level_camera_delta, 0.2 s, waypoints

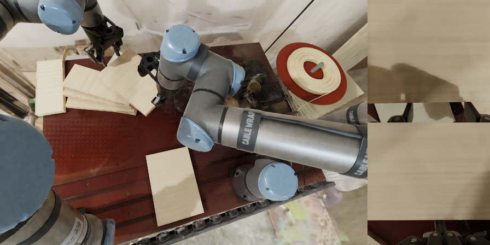R -6 571 294, -10 99 8, 63 0 78, 0. L -220 578 464, 10 99 -8, -62 0 -78, 67. Camera 748, 11 93 34, 99 -12 0

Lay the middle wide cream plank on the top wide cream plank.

R499499477501499501499 L511502478500499499499
